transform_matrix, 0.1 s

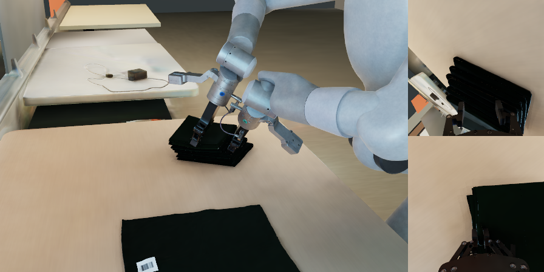R 449 -169 66, 37 -23 -90, -53 -85 0, 9. L 336 -167 62, 4 -73 -68, 53 59 -61, 50. Camera 635 941 545, -17 -91 -38, -98 19 0
right matrix: 0.765 -0.527 0.370 0.449 -0.473 -0.850 -0.233 -0.169 0.438 0.003 -0.899 0.066; gripper: 0.009
left matrix: -0.848 0.529 0.037 0.336 0.336 0.590 -0.734 -0.167 -0.410 -0.611 -0.678 0.062; gripper: 0.050

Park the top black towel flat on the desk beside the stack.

right matrix: 0.765 -0.530 0.367 0.449 -0.476 -0.848 -0.233 -0.170 0.435 0.003 -0.900 0.065; gripper: 0.000
left matrix: -0.848 0.528 0.036 0.336 0.336 0.590 -0.734 -0.167 -0.409 -0.611 -0.678 0.062
